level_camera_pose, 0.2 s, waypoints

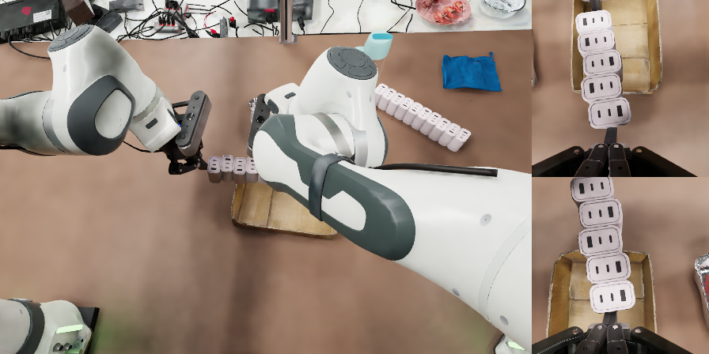R -9 626 343, -30 95 7, 18 -2 98, 0. L -178 607 351, 29 96 -5, -18 1 -98, 0. Camera 782, -5 89 46, 100 5 0
R498656336470595507518498598000 L456652338529596495482501402000

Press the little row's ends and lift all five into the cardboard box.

R504651332466594506517500599000 L472652337534594494483500402000
